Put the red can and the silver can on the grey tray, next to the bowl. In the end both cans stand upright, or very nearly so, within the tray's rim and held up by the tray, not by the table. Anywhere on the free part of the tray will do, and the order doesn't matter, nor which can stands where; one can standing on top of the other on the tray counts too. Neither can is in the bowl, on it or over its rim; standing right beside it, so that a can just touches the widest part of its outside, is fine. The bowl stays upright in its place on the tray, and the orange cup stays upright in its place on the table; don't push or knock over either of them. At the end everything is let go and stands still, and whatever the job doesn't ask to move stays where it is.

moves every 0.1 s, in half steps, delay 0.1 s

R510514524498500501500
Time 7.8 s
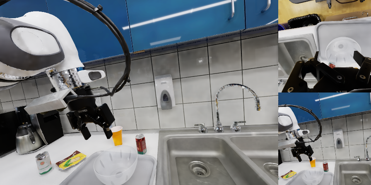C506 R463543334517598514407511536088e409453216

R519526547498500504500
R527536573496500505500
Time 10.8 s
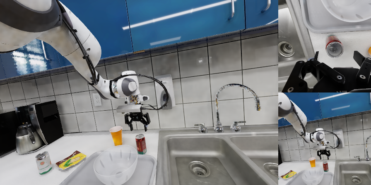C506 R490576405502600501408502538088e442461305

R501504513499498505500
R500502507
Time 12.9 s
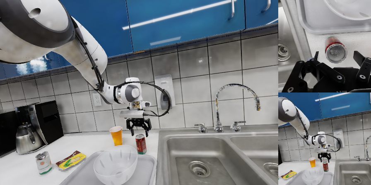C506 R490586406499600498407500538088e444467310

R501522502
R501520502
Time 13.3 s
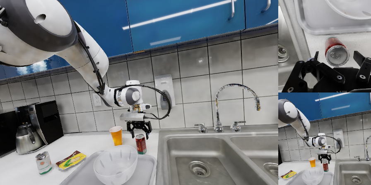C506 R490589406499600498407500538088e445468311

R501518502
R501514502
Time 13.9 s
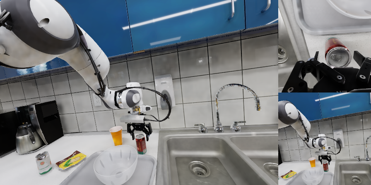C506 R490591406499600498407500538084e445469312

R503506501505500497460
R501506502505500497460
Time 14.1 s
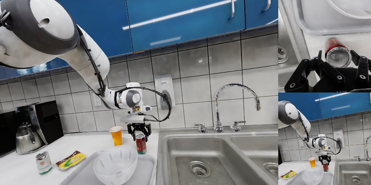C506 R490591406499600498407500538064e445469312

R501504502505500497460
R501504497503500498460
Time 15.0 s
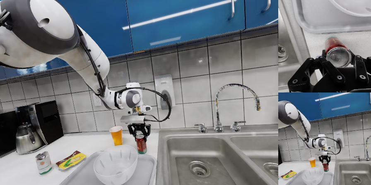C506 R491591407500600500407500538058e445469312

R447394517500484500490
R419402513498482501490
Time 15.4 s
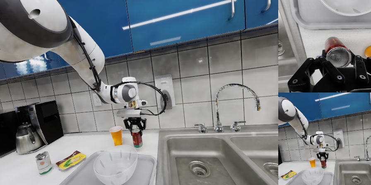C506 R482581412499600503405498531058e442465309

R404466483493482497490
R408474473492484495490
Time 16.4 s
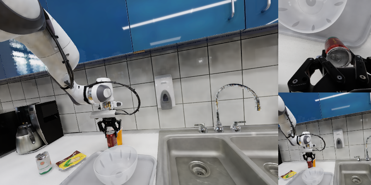C506 R444580407497600499400497508058e431458303

R421492461500488493490
R425494461503488493490
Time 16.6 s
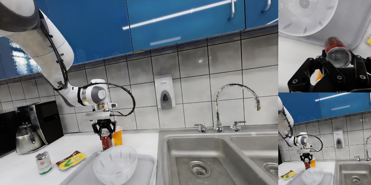C506 R437581404497600499400497504058e429456302

R452490470503492493490
R469500474503494493490
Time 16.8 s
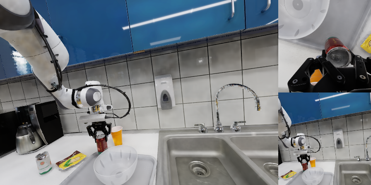C506 R431583402497600499400497500058e427456301

R483508480501496495490
R487514482501496495490
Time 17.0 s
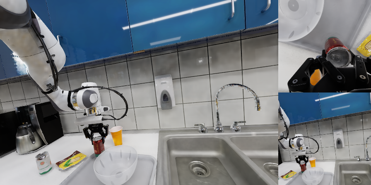C506 R429584400497600499400497498058e427455300

R487514487501496495490
R489510493501496495490
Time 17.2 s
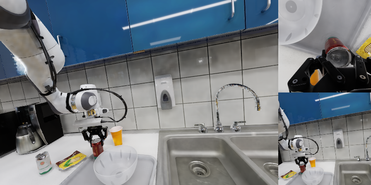C506 R428587399497600499400497497058e427455300

R489508497501496495490
R494504501501496495490
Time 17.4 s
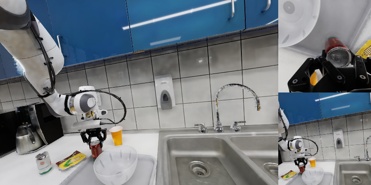C506 R426588398498600499400498496058e426455301

R498504504501498495490
R501506506501500495490
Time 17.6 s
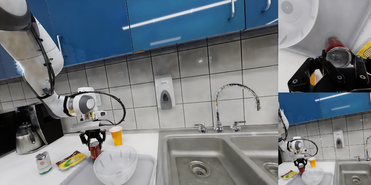C506 R426589397498600499400498495058e426456301

R504508507
R505506509
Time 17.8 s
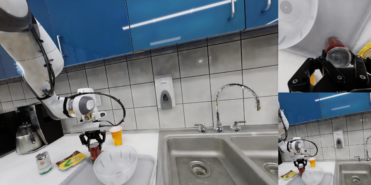C506 R426591397498600499400498495058e426456301

R505502509
R505502509
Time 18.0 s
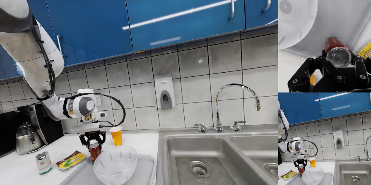C506 R426591397498600499400498495058e426456301

R505502509
R505502509
R505500509
R505502509
R504500507
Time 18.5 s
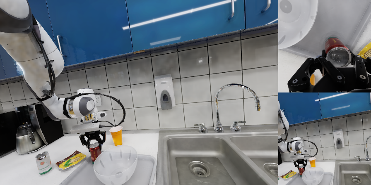C506 R426591397499600500400499495058e426456301

R504500507
R506500506
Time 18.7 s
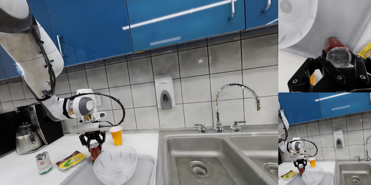C506 R425591397500600500400499495058e426456301

R506500506
R505500504
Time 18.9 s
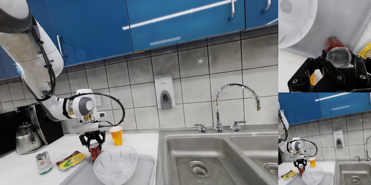C506 R426591398500600500400500495058e426456302

R502500503
hold
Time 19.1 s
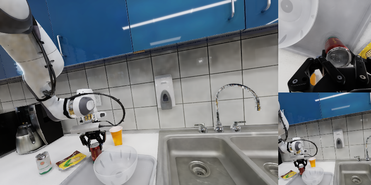C506 R426591398500600500400500496058e426456302

hold
hold
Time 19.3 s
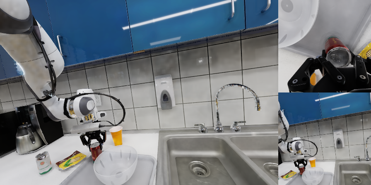C506 R426591398500600500400500496058e426456302

hold
R499500498500500500530
R499500498500500500530
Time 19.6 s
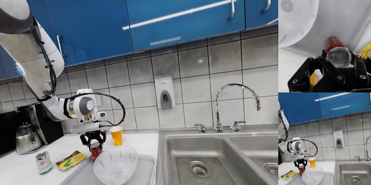C506 R426591398500600500400500496058e426456302

R499500498500500500530
R498498501500500500521
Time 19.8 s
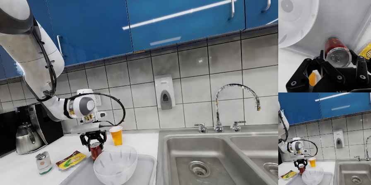C506 R426591398500600500400500496076e426457302

R498496501500500500511
R498496501
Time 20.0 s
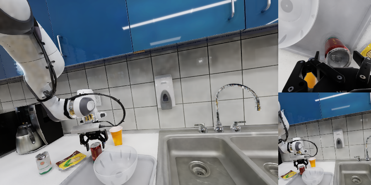C506 R426591398500600500400500496088e426457302

hold
hold
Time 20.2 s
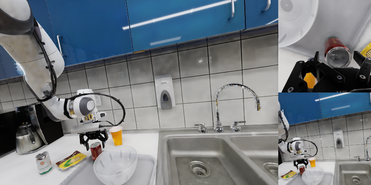C506 R426591399500600500400500496088e426457302

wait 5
R501468497
R501440497
R475406494
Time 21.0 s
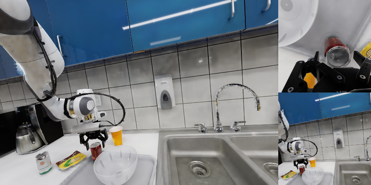C506 R426589399500600500400500496088e426456301

R449384488
R420400482
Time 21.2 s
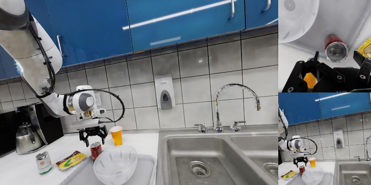C506 R425582400501600500400501496088e425454298

R404426480
R402454477
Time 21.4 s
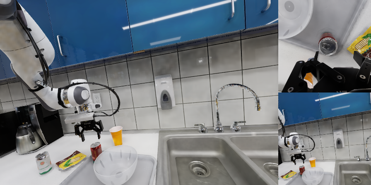C506 R417575400501600501400501495088e423452295

R403476478
R406488479
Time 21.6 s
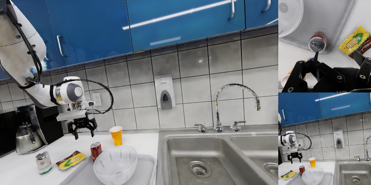C506 R409572399501600501400501495088e421451293

R407492481
R408494482
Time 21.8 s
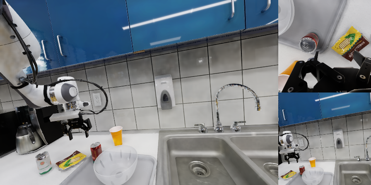C506 R402572398500600501400500495088e419451293

R409496484
R408498487
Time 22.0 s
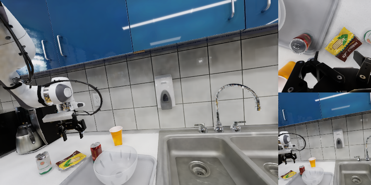C506 R395572397500600501400500496088e418451293

R408502490
R407508492
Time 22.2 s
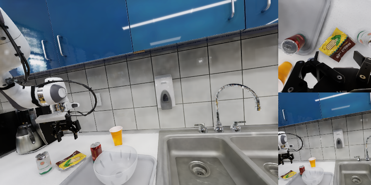C506 R387571396500600501400500496088e416451293

R407512492
R406516495
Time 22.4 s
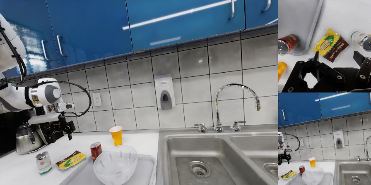C506 R380572395500600501400500496088e414452293

R406516495
R412514496
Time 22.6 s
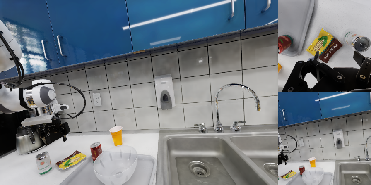C506 R373573394500600501400500496088e413452295

R436512498
R446512499
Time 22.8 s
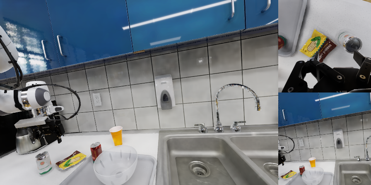C506 R366573394500600501400500495088e411453296

R456512500
R458512499
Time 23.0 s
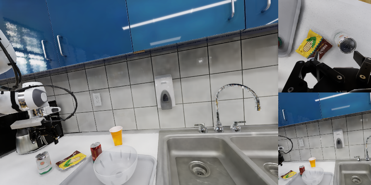C506 R363574394500600501400500496088e410454297

R462512499
R467510499
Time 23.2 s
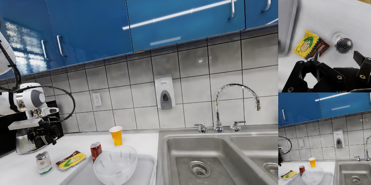C506 R360575394500600501400500496088e409455298

R471508498
R476508498
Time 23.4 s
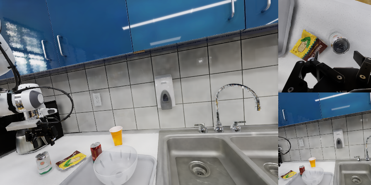C506 R358575394500600501400500496088e408456299

R477506497
R477506497
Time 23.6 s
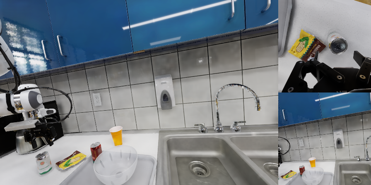C506 R356575394500600501400500496088e408456299

R479506496
R485506498
